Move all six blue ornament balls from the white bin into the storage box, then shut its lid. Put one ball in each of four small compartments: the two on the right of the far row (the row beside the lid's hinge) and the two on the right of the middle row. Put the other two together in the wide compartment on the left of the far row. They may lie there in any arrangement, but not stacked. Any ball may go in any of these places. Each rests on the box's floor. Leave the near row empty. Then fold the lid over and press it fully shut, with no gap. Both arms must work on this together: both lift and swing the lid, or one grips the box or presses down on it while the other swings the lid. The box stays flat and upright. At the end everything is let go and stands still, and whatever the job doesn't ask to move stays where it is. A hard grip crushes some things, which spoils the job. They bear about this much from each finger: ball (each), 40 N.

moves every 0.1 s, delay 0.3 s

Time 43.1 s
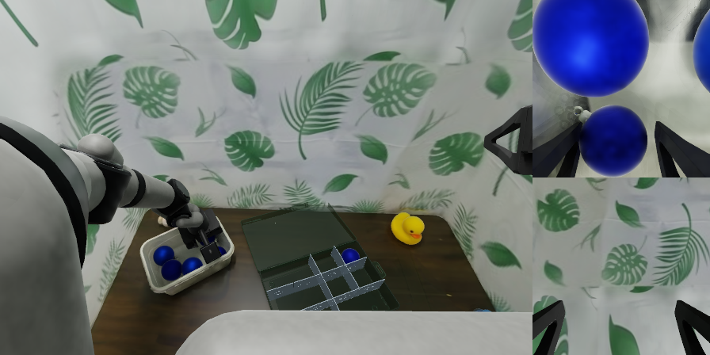C544 R577547320503561579400500503089e610562227 L453669360504599514413511452056e445550305

L500500500500499500491
L500500500500499500491
L500500500500500500491
L499500500500500501495
L499500500500499500495
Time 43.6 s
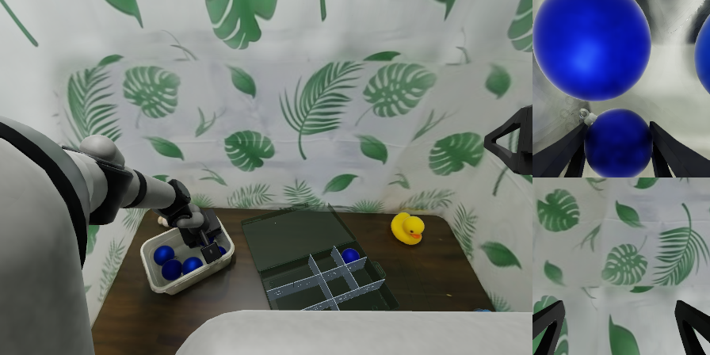C544 R577547320503561579400500503089e610562227 L453670360504599514413511452047e446550305

L500500500500500500495
L500500500500500500506
hold
hold
L498493500
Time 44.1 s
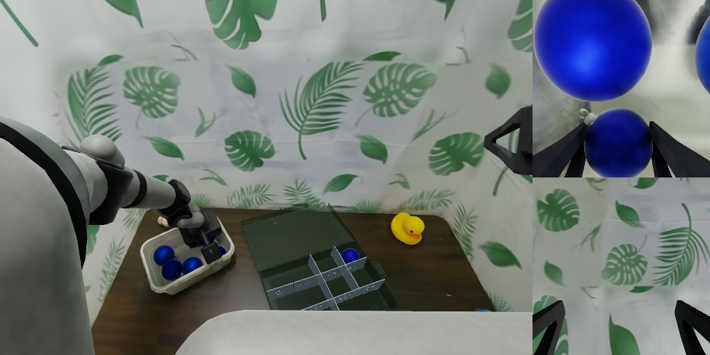C544 R577547320503561579400500503089e610562227 L453670360504599514413511452046e445550305

L495486499
L492476499
L490471499
L493460497
L496451495
L507459496500500502500
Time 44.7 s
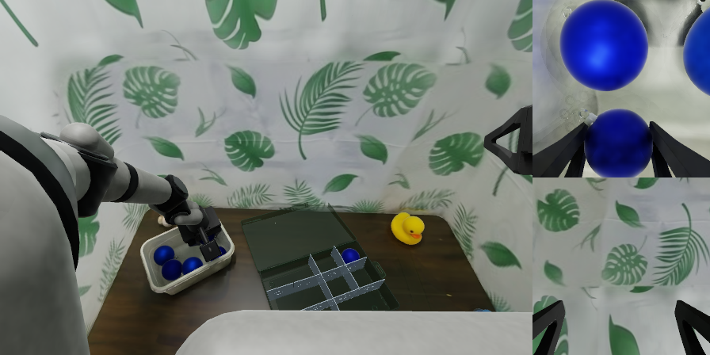C544 R577547320503561579400500503089e610562227 L454664359506599514413512453047e442544304

L517472497
L528482491499502502500
L517491491
L516495496499501501500
L526498496499501501500
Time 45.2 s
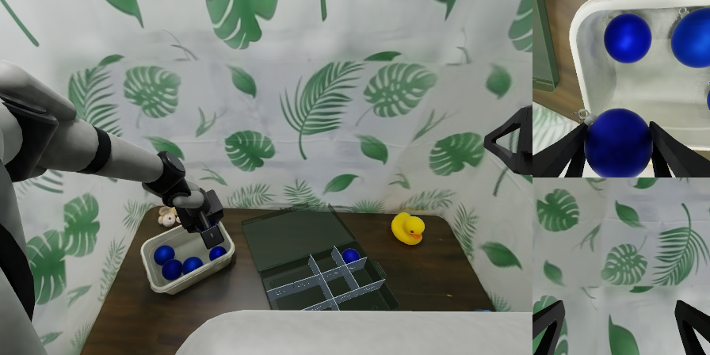C544 R577547320503561579400500503089e610562227 L460646356505599514412511453047e438528301

L538500492498502501500
L528500494
L524500495498502501500
L527500495
L538499494498502501500
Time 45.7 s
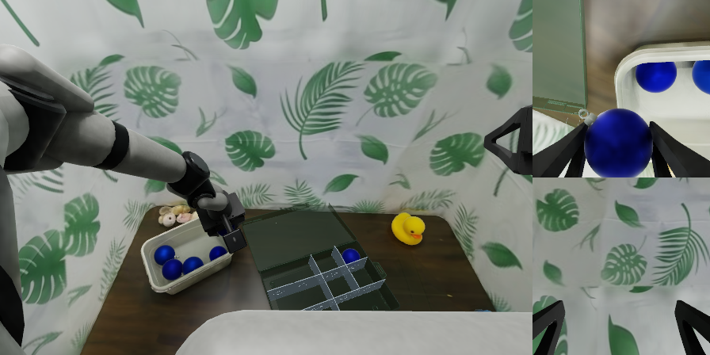C544 R577547320503561579400500503089e610562227 L473644352504599511411509456047e441526302

L530499495
L526499496499502501500
L528500494499501501500
L538500491498503501500
L528500494
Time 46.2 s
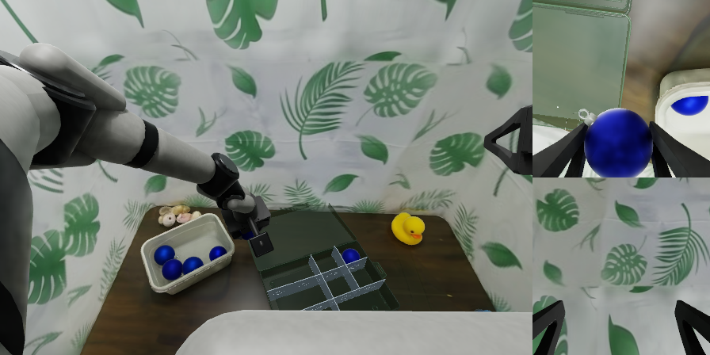C544 R577547320503561579400500503089e610562227 L487644350503600509409506458047e446527305

L526501494498501500500
L529502492498501501500
L537502491497502501500e523504508
L529500494e519502506
L525500496499502501500
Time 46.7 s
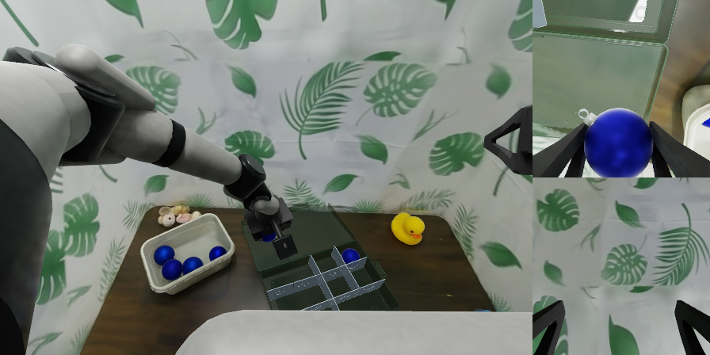C544 R577547320503561579400500503089e610562227 L500644347502600507408504461047e451528307

L525501496499501502500
L535500494498502501500
L527501493
L524503494499501501500
L526504495499501502500
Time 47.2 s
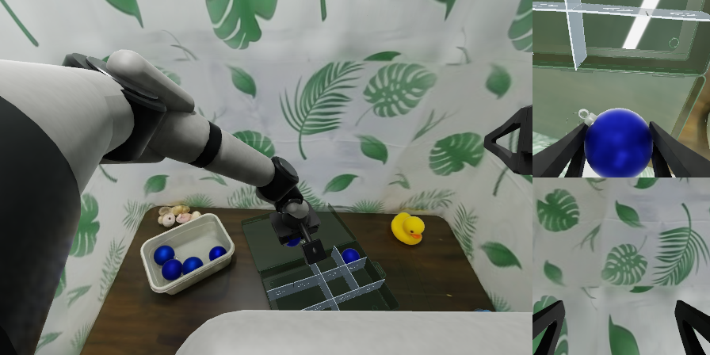C544 R577547320503561579400500503089e610562227 L516644344501600504407503464047e460530310

L532504493498502501500
L525502494
L515506496
L511508498499500501500
L513508498
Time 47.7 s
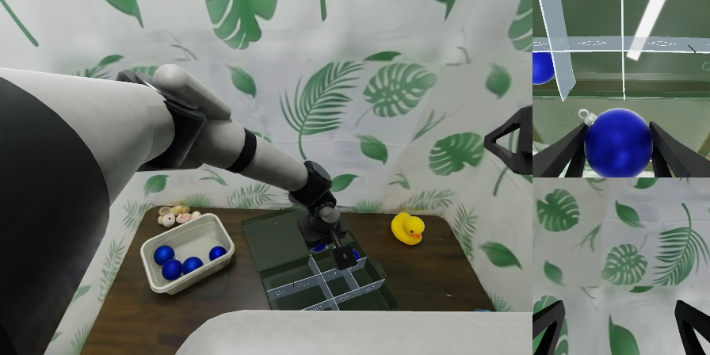C544 R577547320503561579400500503089e610562227 L531644341501600502405502468047e469534312

L513506497
L509505497499501501500
L504503499
L502504501
L501507501
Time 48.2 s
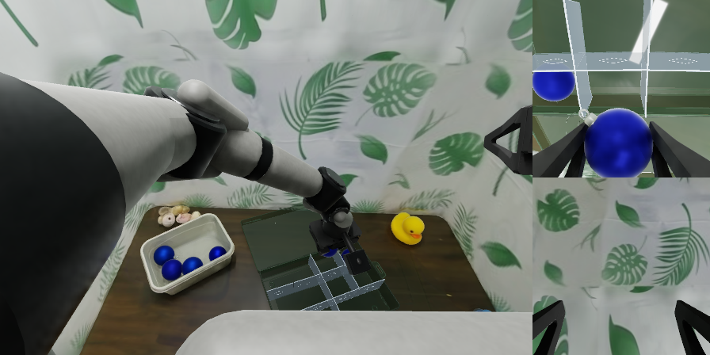C544 R577547320503561579400500503089e610562227 L537647339501600501405501468047e473538312

L501509500
L502508498
L501506498
L500504499
L499502500
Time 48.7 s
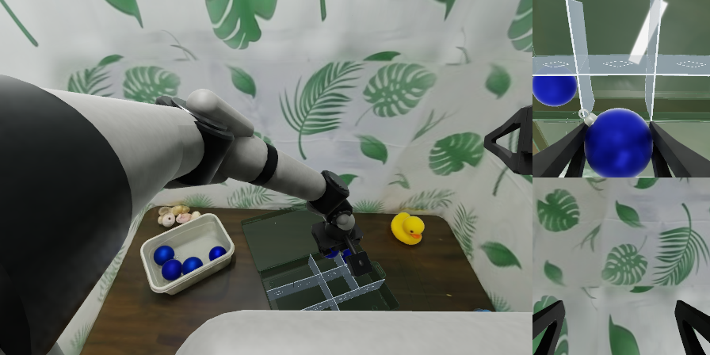C544 R577547320503561579400500503089e610562227 L538650340500600501405501468047e475541312

hold
hold
L500509499
L501516498
L501521495
L503522495
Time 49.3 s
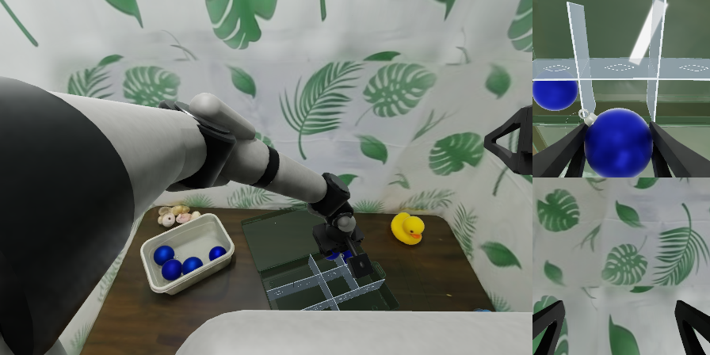C544 R577547320503561579400500503089e610562227 L539651339500600501405501468047e476542312

L503521498
L502521498
L502516498
L503512498
L503505499499501499514
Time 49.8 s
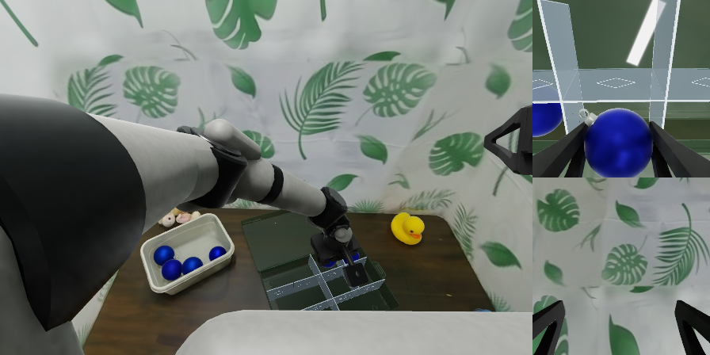C544 R577547320503561579400500503089e610562227 L538661339499600501405499468047e479549311

L503501499
L502500501500500499496
L501500501501500499492
hold
hold
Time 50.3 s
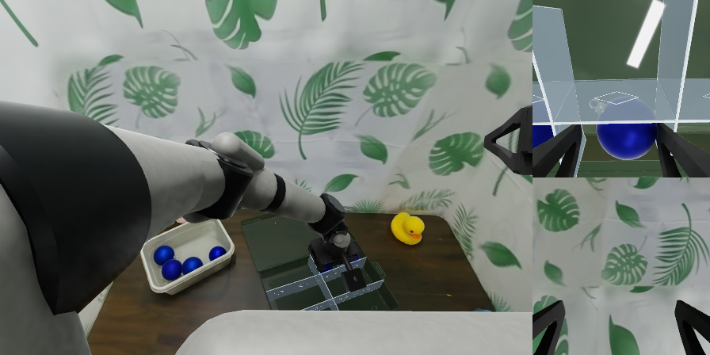C544 R577547320503561579400500503089e610562227 L538665338499600500405499469056e480553310

hold
hold
hold
L498493501
L496486502
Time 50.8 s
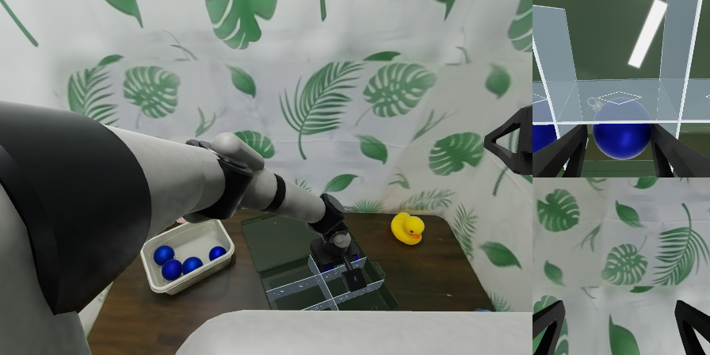C544 R577547320503561579400500503089e610562227 L539665338500600500405500469049e480552310

L495479504
L494476504
L483471502499495502515
L471468502498492502515
L458479505498489503508
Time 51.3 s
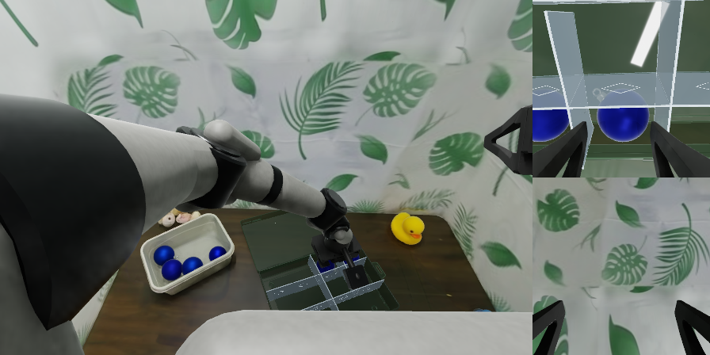C544 R577547320503561579400500503089e610562227 L539659338501600501404502470049e477548311

L454491506498488503500
L458496502497489502500
L460499499497489502500
L460500501498488502500
L460500501498489502500
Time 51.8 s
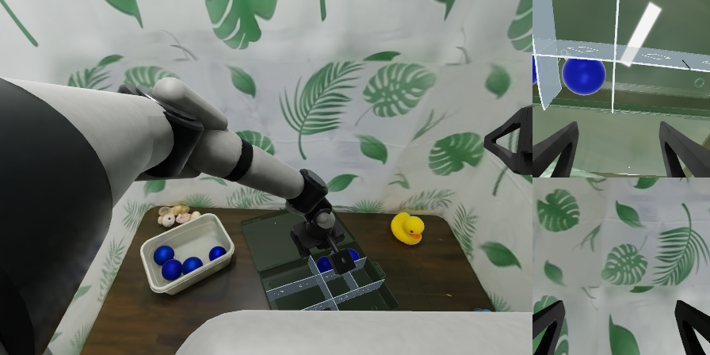C544 R577547320503561579400500503089e610562227 L525649339499600498409499458063e466537312

L460501500498489502500e483489495
L461500501498489502500e484490494
L461500501498489502500
L461500501498488502500
L460500500498488502500
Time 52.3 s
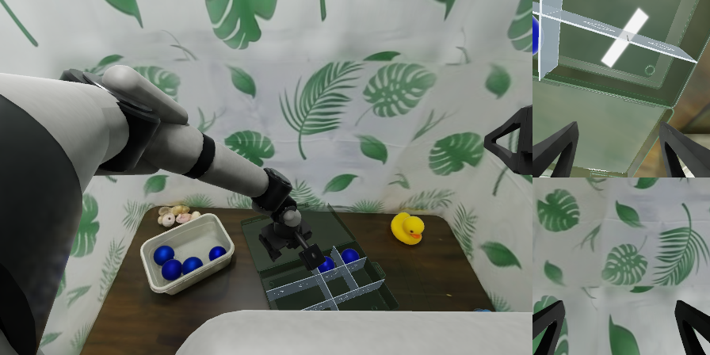C544 R577547320503561579400500503089e610562227 L506649338497600494419494442063e456533309

L461500499498489502500
L461500500499489502500
L462501499498489502500
L461501499498489502500
L460500499498489502500
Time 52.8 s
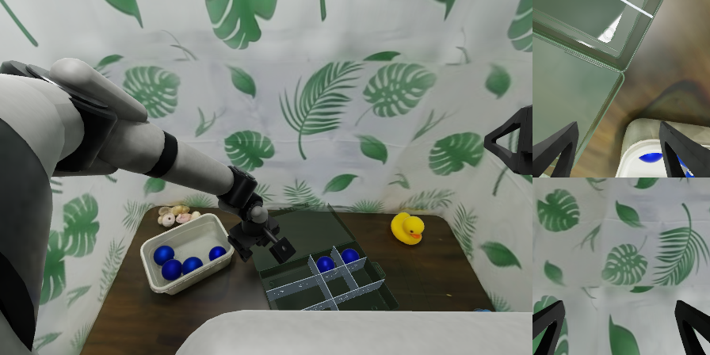C544 R577547320503561579400500503089e610562227 L487649339495599491430490429063e447530306

L458500499498488502500
L460500499498488502500
L461501499498489502500
L461501498498489502500
L460501498497489502500
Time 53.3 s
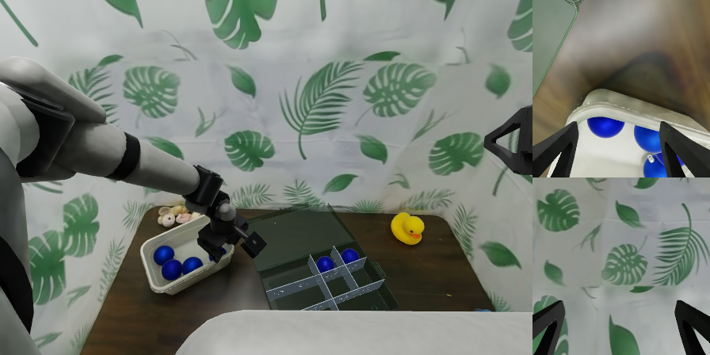C544 R577547320503561579400500503089e610562227 L469649339494599488445486418063e440528302

L461502496497489502500
L464503495497490502500
L471502496497491502500
L482501497498494501500
L486502497498495500500
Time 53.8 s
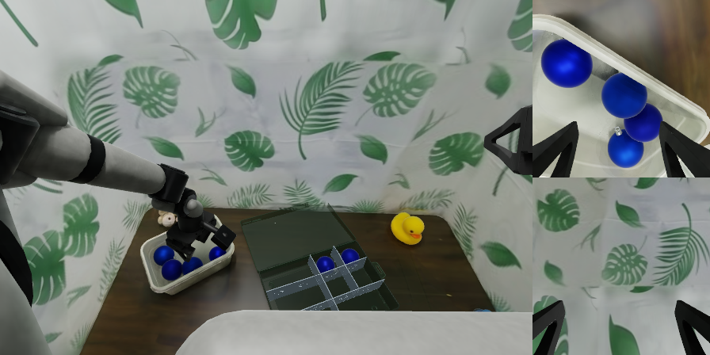C544 R577547320503561579400500503089e610562227 L450649340492599486461484410063e434528298

L486504497498495500500
L484504496498495501500
L488503495498496500500
L491502496498497500500
L494501497498497500500
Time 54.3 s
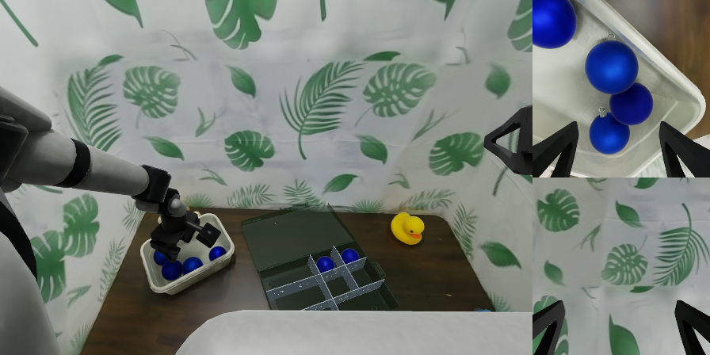C544 R577547320503561579400500503089e610562227 L441650340491598484469482407063e432529297

L495503497498497500500
L495505496498498500500
L494506496
L495506496498498500500
L497503497
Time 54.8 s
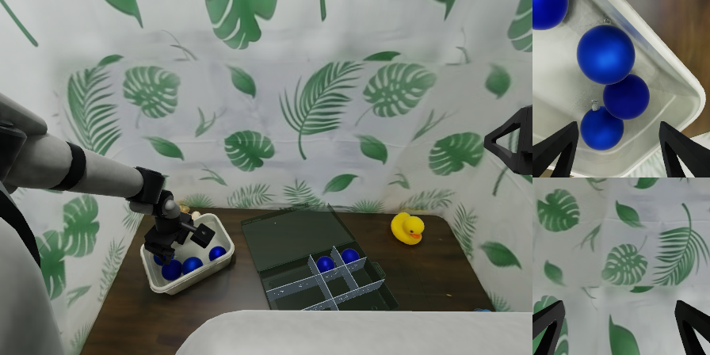C544 R577547320503561579400500503089e610562227 L437652340491598483473481406063e432530297

hold
hold
hold
L500508498500501499500
L500517496500502499500
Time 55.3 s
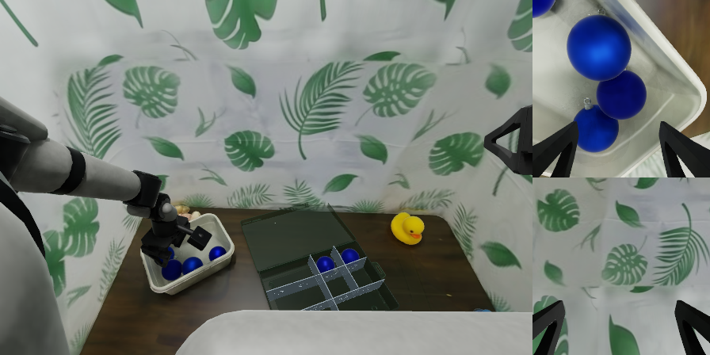C544 R577547320503561579400500503089e610562227 L435653339490598482474480405063e432532297

L500523494500503499500
L503523496501504499500
L502516499501503499500
L502513500
L500511501
L501511500
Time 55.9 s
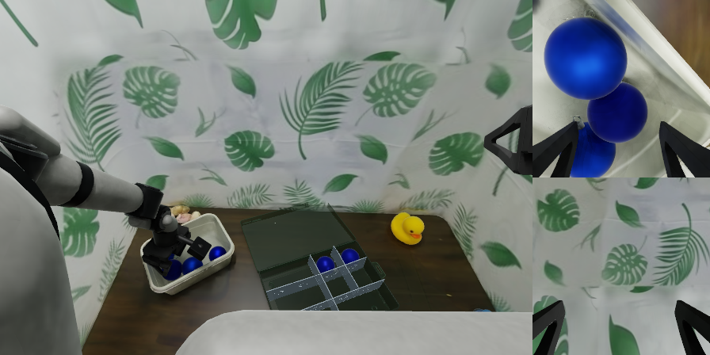C544 R577547320503561579400500503089e610562227 L435661336491598482472480406063e432537298

L502510500
L502507500
L501506501
L501507501
L501506501
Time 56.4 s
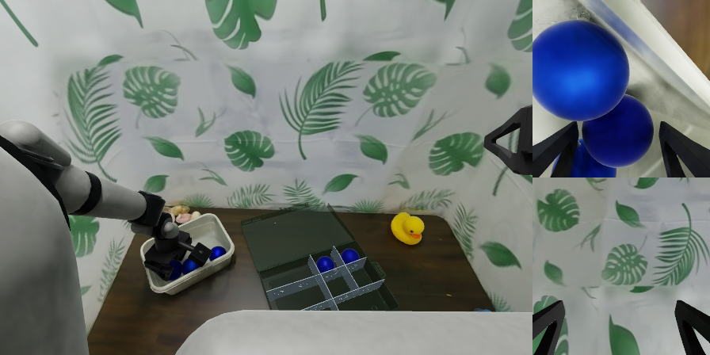C544 R577547320503561579400500503089e610562227 L434666336491598482471480406063e433541298

L502505501
L501504502
L501502502502501499495
L502501501501501499495
L501501501501501500491
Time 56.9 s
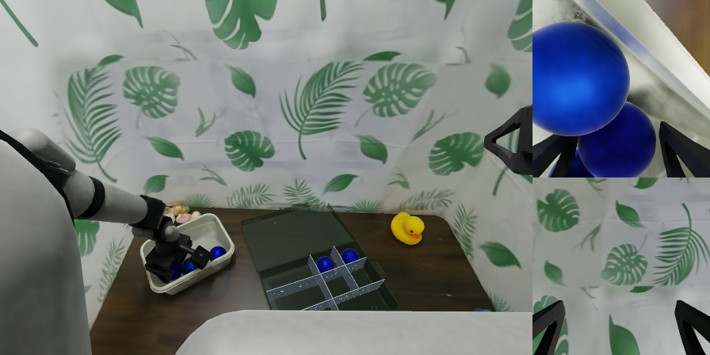C544 R577547320503561579400500503089e610562227 L434669335491598482471480406063e434543298

L501501501500501500491
L500500500500501500491
L501500500500501500491
L501500500500501500495
L501500501500500500495
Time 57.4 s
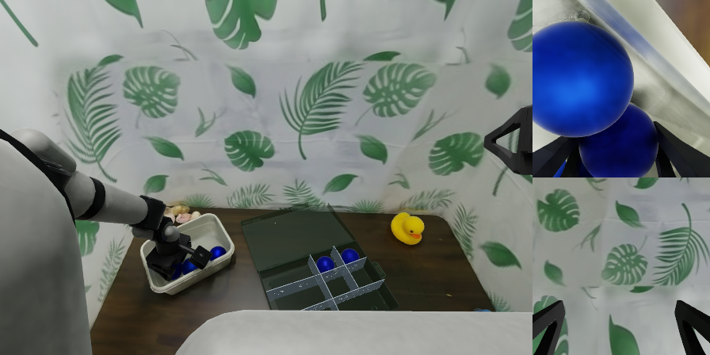C544 R577547320503561579400500503089e610562227 L434669336491598483471481406051e434543298

L501500501500500500495
L501500500500500500506
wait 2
L499494502
L498487504
L498478504
L495473503
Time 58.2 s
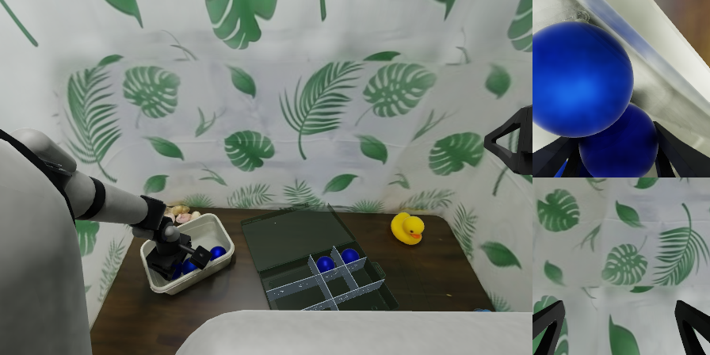C544 R577547320503561579400500503089e610562227 L435669336491598483470481406051e434542298

L497463504
L500455506500499501500
L517456507501505499500
L531463504502509498500
L537480498501511498500
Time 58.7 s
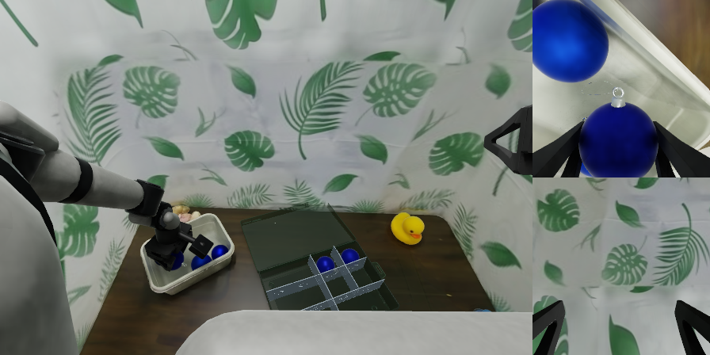C544 R577547320503561579400500503089e610562227 L437656338492598483468482407051e432534297

L534493496500511499500
L531499496501511499500
L520499497501506499500
L520498500501506499500
L526499501502509499500
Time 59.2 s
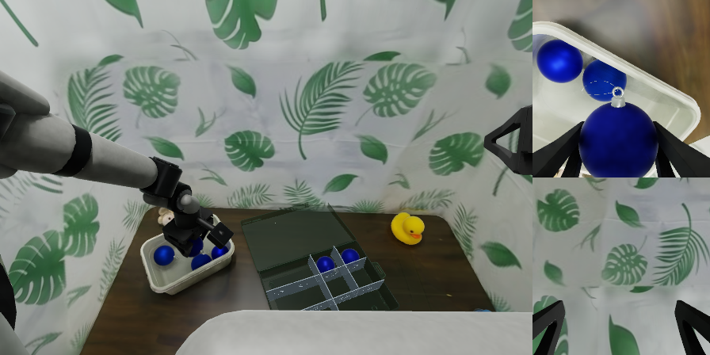C544 R577547320503561579400500503089e610562227 L453644339494599486452485414051e434523297

L537500498502512498500
L525500498501507498500
L520500499502507499500
L525499500503509499500
L537499498502511498500
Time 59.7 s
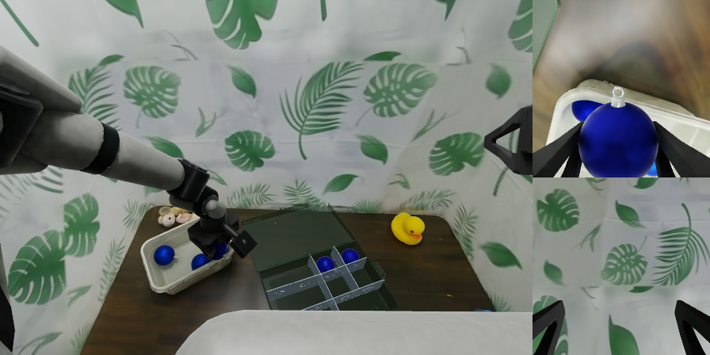C544 R577547320503561579400500503089e610562227 L468644337495599488438488422051e438523300

L525499498501507498500
L522499500502507499500
L527500501503509499500
L538500498502511498500
L525499498501507498500
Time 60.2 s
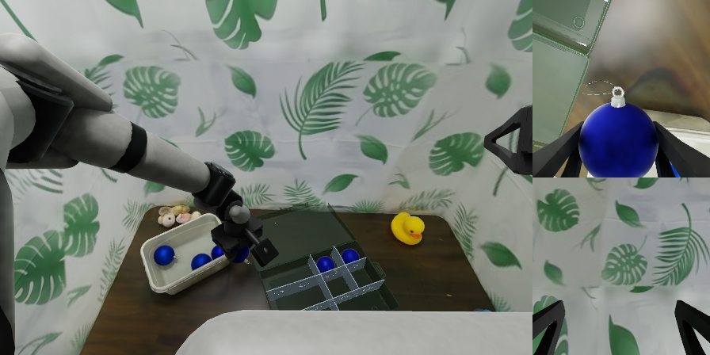C544 R577547320503561579400500503089e610562227 L481644335496599491427491432051e443524303

L523499500502507499500
L528500499502509499500
L537500497502512499500
L523500498501507499500
L523502499501507499500
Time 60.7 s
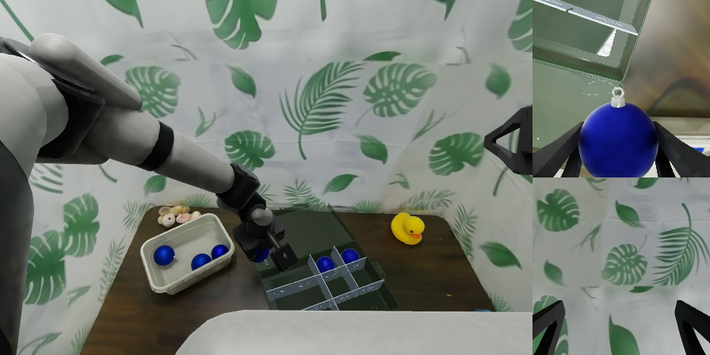C544 R577547320503561579400500503089e610562227 L494644335498600494417495444051e448525306

L524504499502508500500
L530504496501510499500
L520502497500506500500
L511504500501504501500
L509507501501504501500
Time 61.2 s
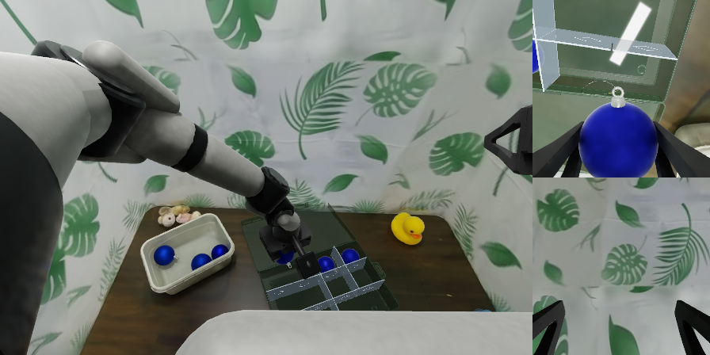C544 R577547320503561579400500503089e610562227 L509645334500600498409499458051e456527309

L511507500501504500500
L509506498
L507505499500502500500
L502503501
L501504501
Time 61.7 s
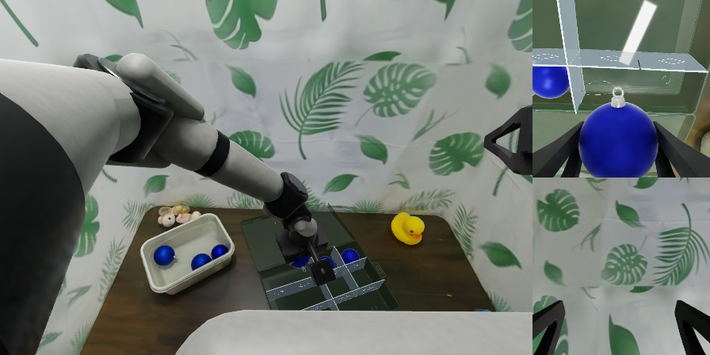C544 R577547320503561579400500503089e610562227 L517647333501600500406500466051e461530310

L501506501500501501500
L501508501
L500508500
L499506499
L499503500
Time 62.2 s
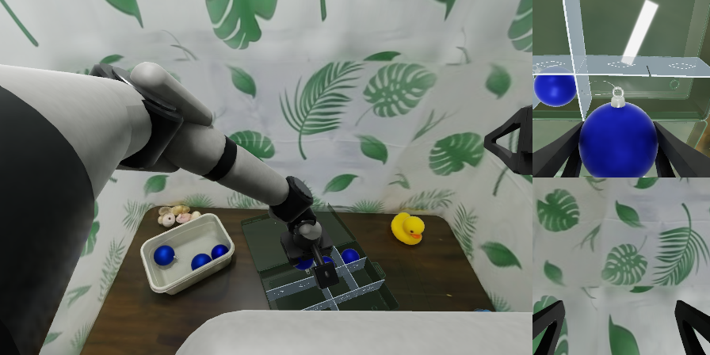C544 R577547320503561579400500503089e610562227 L520649333501600500405501468051e463533311

L498501501
L497501502
L496501502
L497501501
L497500500
L497500500
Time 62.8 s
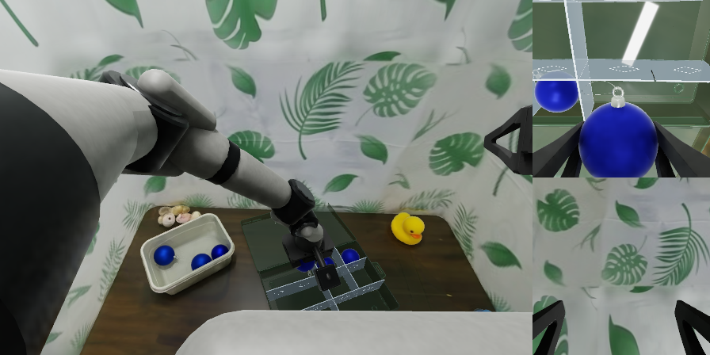C544 R577547320503561579400500503089e610562227 L521650333501600500405501468051e464534311

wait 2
L500509499
L500517499
L501524497
L504525496
L505524497
L505523498
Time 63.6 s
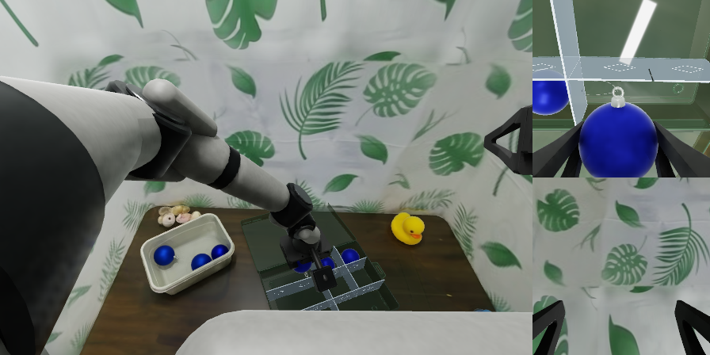C544 R577547320503561579400500503089e610562227 L519655333499600500405499468051e464537311

L505518498
L505515498
L505509497500501498514
L504504496500501498506
L504500498
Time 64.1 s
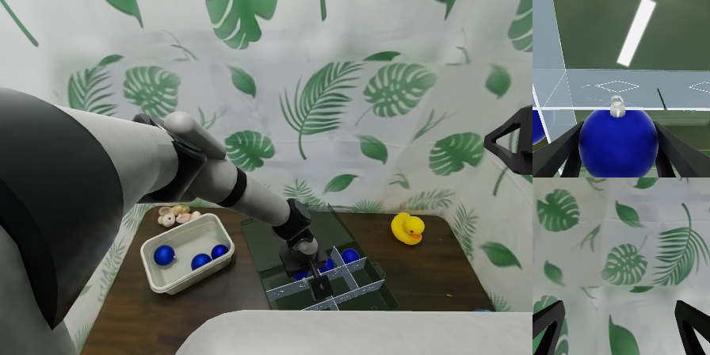C544 R577547320503561579400500503089e610562227 L519665333498600500405498468051e467546311

L504500500
L504500499
L504499500
L503500499
L501493499
